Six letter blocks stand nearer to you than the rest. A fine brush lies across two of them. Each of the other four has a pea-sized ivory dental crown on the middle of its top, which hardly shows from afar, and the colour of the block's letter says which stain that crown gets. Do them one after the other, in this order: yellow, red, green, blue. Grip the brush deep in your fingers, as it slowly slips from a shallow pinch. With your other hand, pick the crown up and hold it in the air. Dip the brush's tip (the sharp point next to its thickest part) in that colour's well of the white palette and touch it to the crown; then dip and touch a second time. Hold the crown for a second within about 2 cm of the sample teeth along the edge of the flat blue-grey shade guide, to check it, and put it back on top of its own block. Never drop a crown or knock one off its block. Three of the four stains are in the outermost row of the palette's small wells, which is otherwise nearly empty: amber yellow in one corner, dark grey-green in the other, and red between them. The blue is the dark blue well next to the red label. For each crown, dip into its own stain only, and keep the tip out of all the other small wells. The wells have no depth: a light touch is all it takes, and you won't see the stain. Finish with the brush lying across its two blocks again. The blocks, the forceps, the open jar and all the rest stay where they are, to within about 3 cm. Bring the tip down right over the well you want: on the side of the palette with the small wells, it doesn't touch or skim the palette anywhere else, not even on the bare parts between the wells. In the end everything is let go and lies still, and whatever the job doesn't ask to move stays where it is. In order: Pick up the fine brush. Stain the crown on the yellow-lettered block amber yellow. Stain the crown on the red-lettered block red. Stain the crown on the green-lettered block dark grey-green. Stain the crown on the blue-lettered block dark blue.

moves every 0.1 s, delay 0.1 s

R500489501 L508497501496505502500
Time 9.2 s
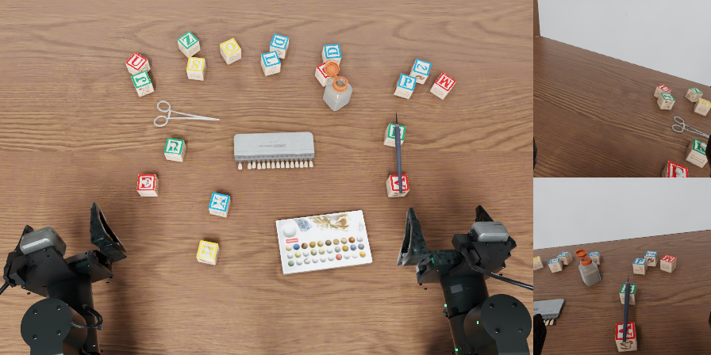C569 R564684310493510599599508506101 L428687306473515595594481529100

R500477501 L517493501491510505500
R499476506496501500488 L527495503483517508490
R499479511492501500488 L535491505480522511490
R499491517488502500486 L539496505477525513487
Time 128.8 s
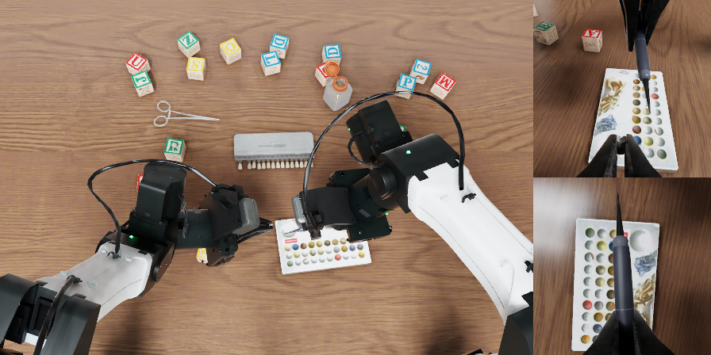C569 R525705309461592498479494598008 L502704310589542517521496402007

R534497517503533507492 L489528560491480534494
R533498516501535507492 L487528559490478536494
R534500517501537505492 L486522559493479535494
R536502518501538504492 L485520559494479535494
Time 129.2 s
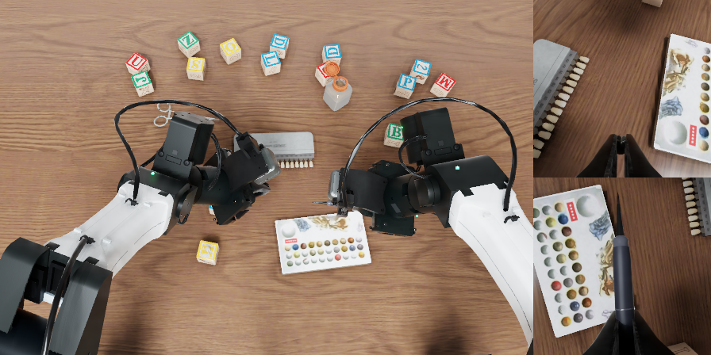C569 R534705316457589515509487599008 L501709325571567521536491407007

R534502519501539504492 L485525546495482528494
R532501520501539505492 L486529533497486523494
R529501520501540506492 L481538516498490516494
R529501521501540507492 L478544507499494512494
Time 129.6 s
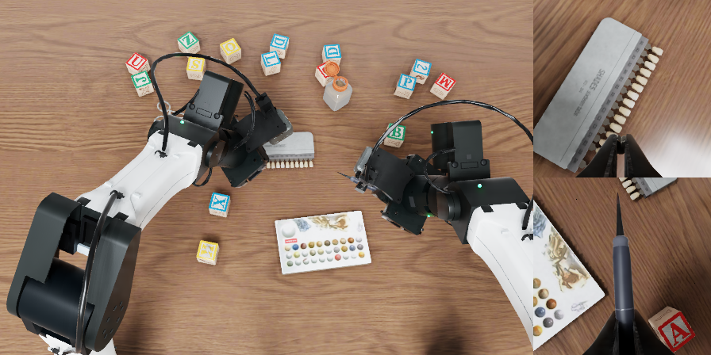C569 R544706324461585536549485586008 L500713342546585527552498415007

R528510521497541506492 L485535498498496509494
R528520521493542506492 L491531486494497508494
R522512530496541507492 L493524487494497507494
R517502538500540507492 L492521489495497506494
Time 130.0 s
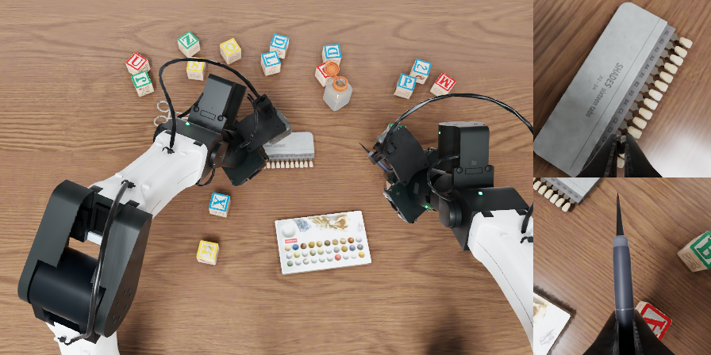C569 R550708332471581550578490562008 L499718344543586529554502416007

R517495541503541507492 L492521489495498506494
R518494542504542507492 L491521489495498506494
R519495542503541507492 L492521489495498506494
R520497541503540506492 L492521489495498506494
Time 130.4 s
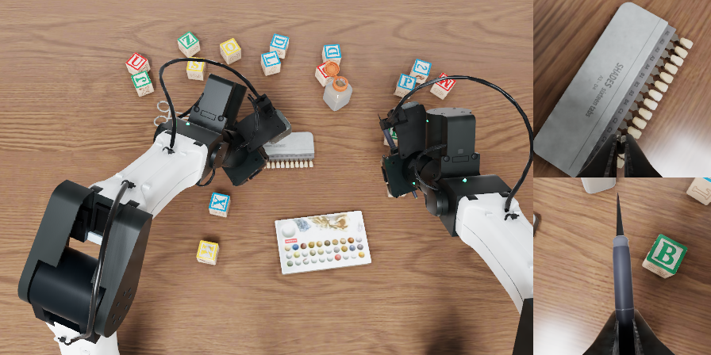C569 R553709342482579559594496534008 L499718344543586529555501416007

R518508525501531503492 L493518490496499505494
R516519509498523501492 L495511493498499504494
R513516502498515499492 L497505497
R510511500498509498492
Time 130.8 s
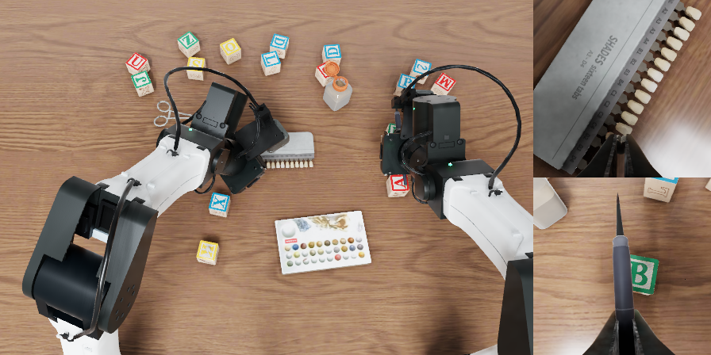C569 R557712349496579562600502504008 L497723342538588527556501417007

R507506501499506497492
R506504501500504497492
R506504501500503497492
R506504501499503497492
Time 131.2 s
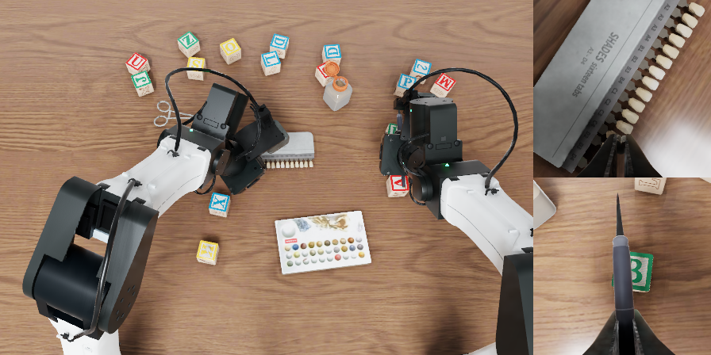C569 R559714349499579561600503498008 L497723341537589527556502417007

R505504500499502497492
R503502501
R502499501
hold
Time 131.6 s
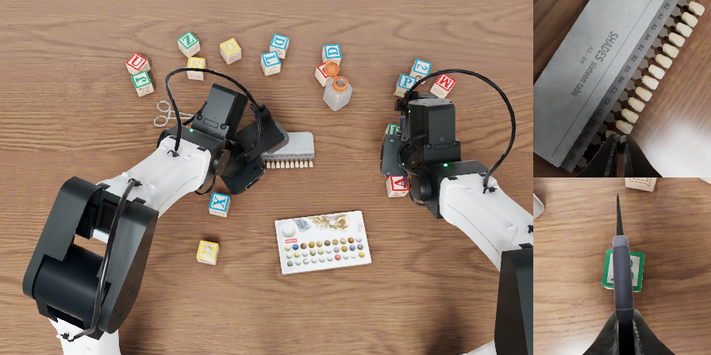C569 R560715349502580560600501496008 L497723341537589527556502417007

hold
hold
R499499501
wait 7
R500498501
R500498501
R500498502
R500498502
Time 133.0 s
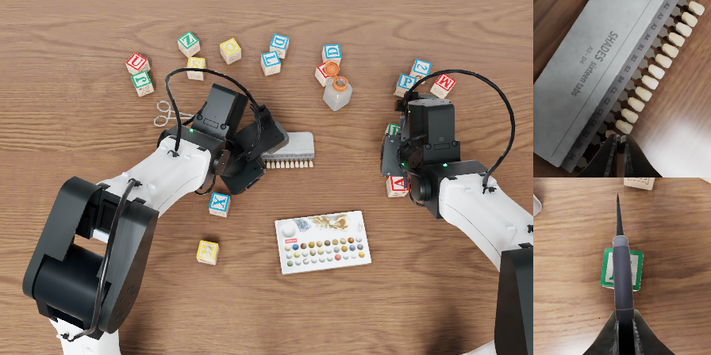C569 R560715349503580560600500496008 L497723341537589527556502417007

hold
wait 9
L496482497500501498494
L491464493501502496494
L484448494503501501494
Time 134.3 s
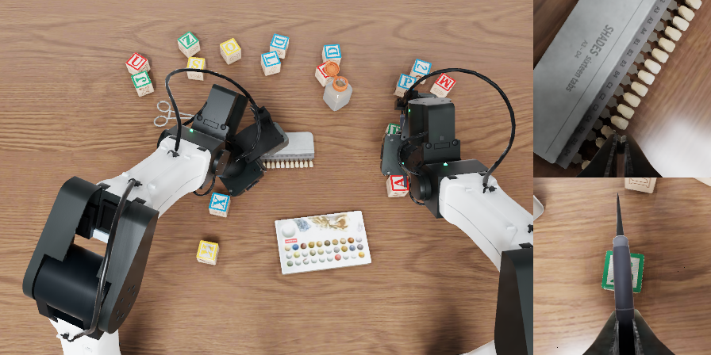C569 R560715349502580560600500496008 L496723339537590523556499417007

L479434499507500505494
L476447492503501514494
L474461485500502520494
R500506500 L474485485496501522494
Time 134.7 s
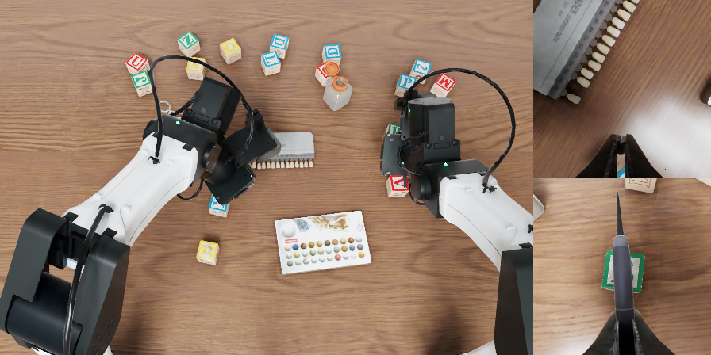C569 R560715349502580560600500496008 L491713331531594516555496417007

R500513500 L477500488493500522494
R500520499 L483508498498499515494
R501527494 L487517502501499510494
R501527490496500500492 L490516503502499506494
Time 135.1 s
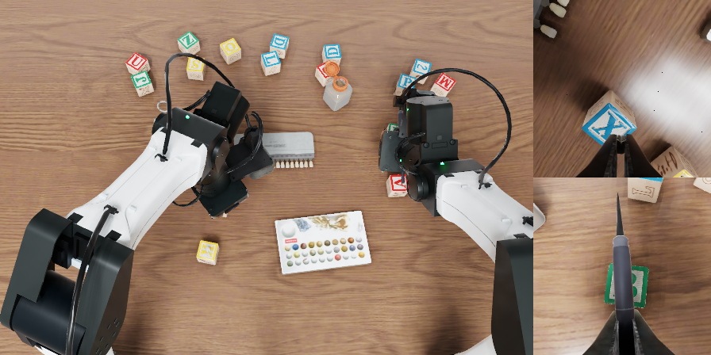C569 R560716352502578563600501496008 L484713323511599503554497416007

R502525488496500500492 L492515500501499505494
R501517490 L494510502501499503494
R501512490 L495505502501499503494
R501510490497500499492 L495502502
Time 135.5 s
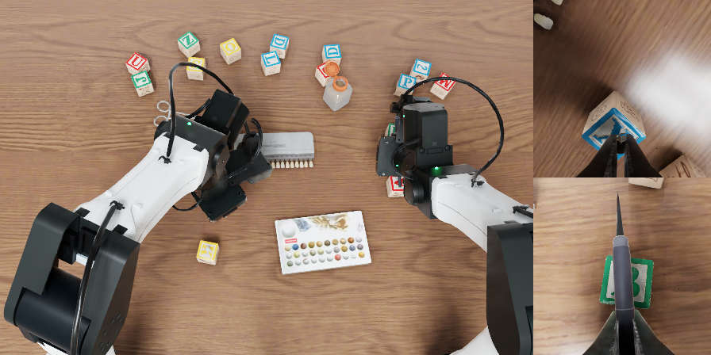C569 R559721352502578562600501496008 L483718323508600504555499416007

R502509490 L495501502
R502509491 L496501502
R502509491 L496501503
R502507493 L496501502
R501505495 L497501502
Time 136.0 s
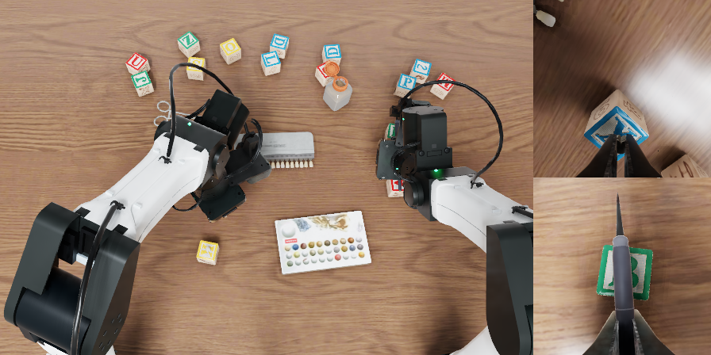C569 R560723350502579561600501496008 L482718323507600504555500417007

R501503497 L498500501
R501503497
R501503497
R501502497
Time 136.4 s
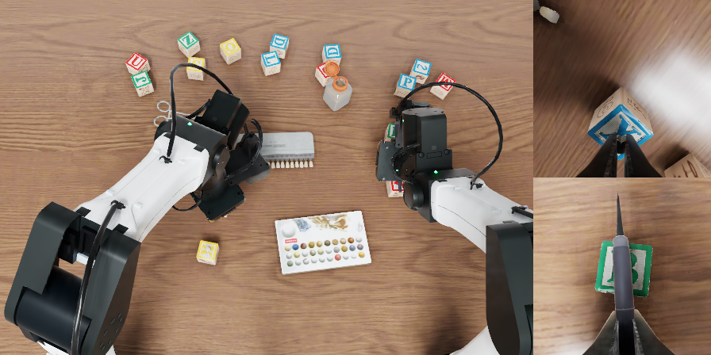C569 R560723350502579561600501496008 L482718323505600505555501417007

R501502498
R501502498
R501502498
R501501498
R501502498
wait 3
L501501500
L501502500
R500499501500500500529 L500502500500500500536
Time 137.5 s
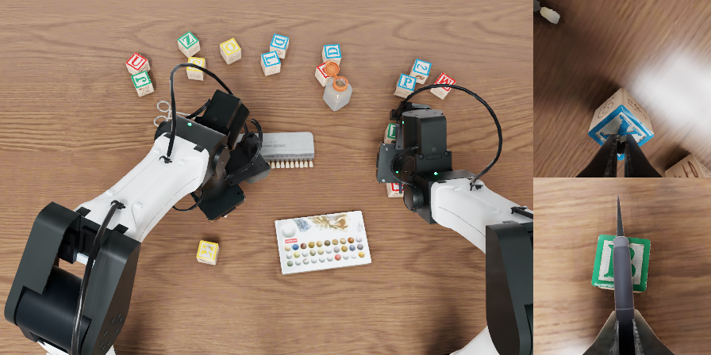C569 R560724349502579561600500496008 L482718323506600505555501417007

R499499501500500500529 L500502500500500500536
R499498502501500501520 L500501500500500500523
R499497504
R499497503
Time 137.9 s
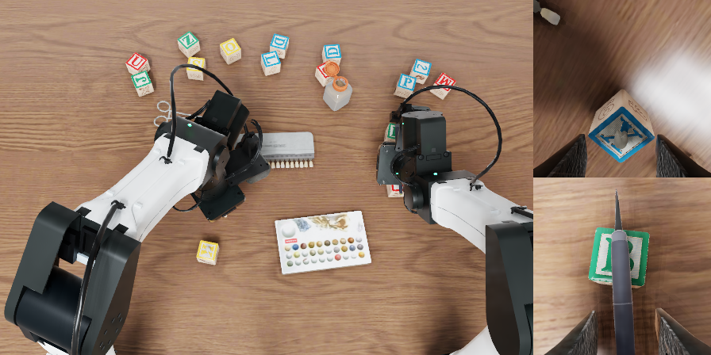C569 R560724349503580560600500496036 L482718323506600506555501417041

R499497503
R498474509505500501500 L502479503503500498500
R497452515508500502500 L504457507506500497500
R497433513509500502500 L498440505506501495500
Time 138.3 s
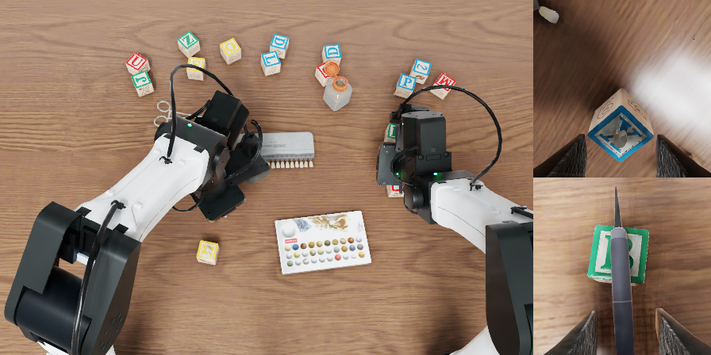C569 R560724348503581558600499496036 L481718322505600504555500417041

R496417514512500502500 L495425508509501491500
R497420499511500502500 L484435494507501492500
R497429487509500502500 L473450480504501495500
R497445486507500501500 L478464481503502496500
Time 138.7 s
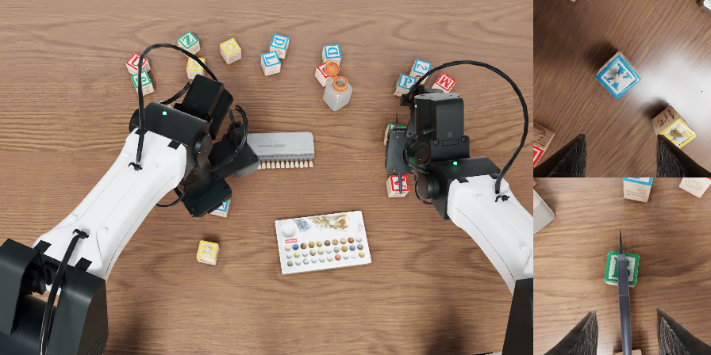C569 R560706346503580561600500496036 L476702319507600504557500418041

R496455493507500501500 L484474485502503497500
R497485498503500501500 L495492497502503499500
R498509499498501500500 L501505504501503502500
R498511500 L502505504
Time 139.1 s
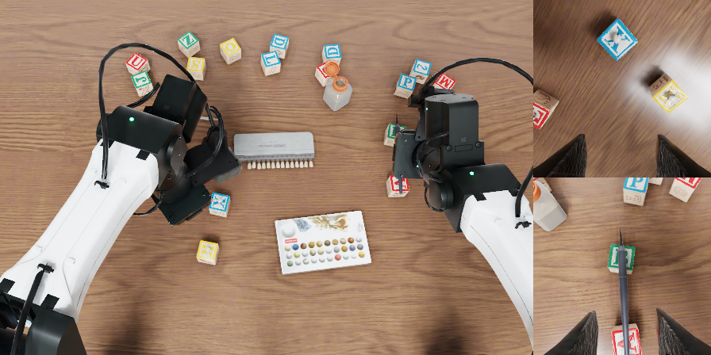C569 R560698342502579562600500497036 L471697316507600505556500417041

R498510498 L500504503
R499503499
hold
hold
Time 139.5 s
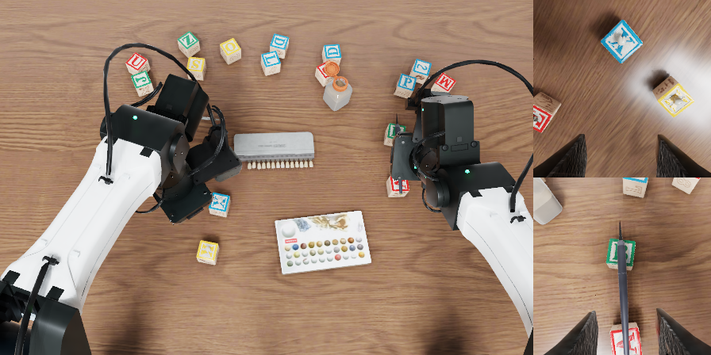C569 R560701342502580560600499497036 L471698316506600504556500417041

L501498500
L501499500
L501498500
L501498500
hold
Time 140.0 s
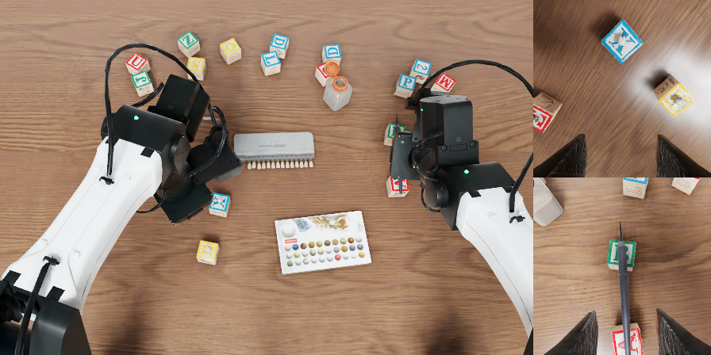C569 R560701342503580560600500496036 L471698316505600505556501417041

hold
hold
hold
hold
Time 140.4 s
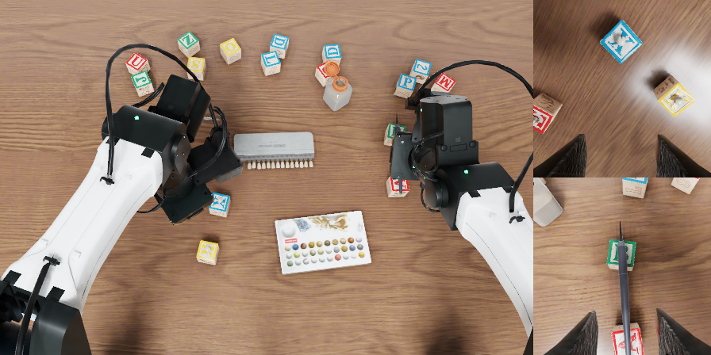C569 R560701342503580560600500496036 L471698316505600505555501416041

hold
hold
hold
hold
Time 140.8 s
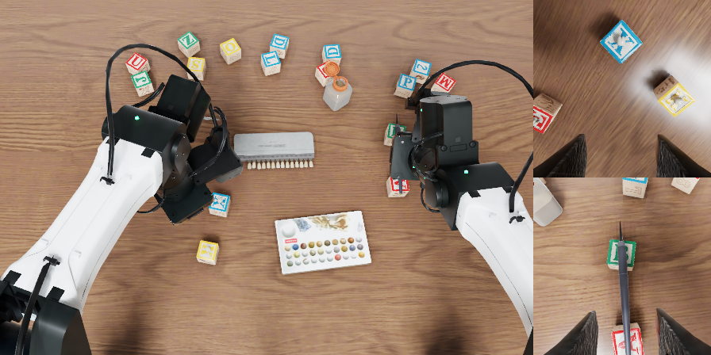C569 R560701342503580560600500496036 L471698316505600505555501416041

hold
hold
hold
hold
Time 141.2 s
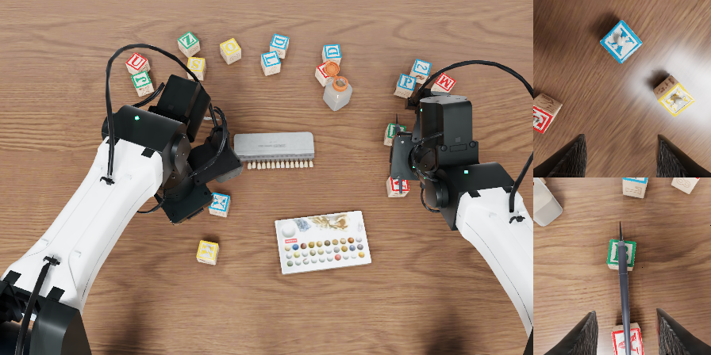C569 R560701342503580560600500496036 L471698316505600505555501416041

done
